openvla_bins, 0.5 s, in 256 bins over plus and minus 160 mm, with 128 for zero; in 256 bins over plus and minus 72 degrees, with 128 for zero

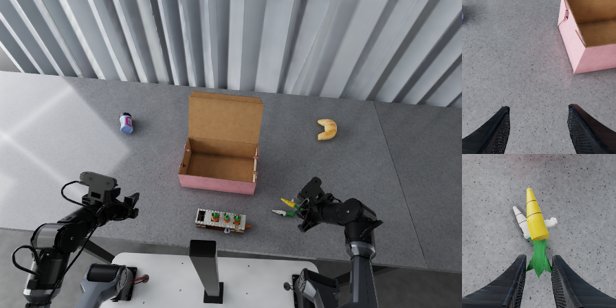R 220 177 788, -35 17 92, 72 -58 38, 21. L -292 114 704, 18 -23 96, 96 24 -12, 50. Camera 834, 3 -56 -83

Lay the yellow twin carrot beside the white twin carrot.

118 160 148 128 120 122 36 128 128 128 128 128 128 128
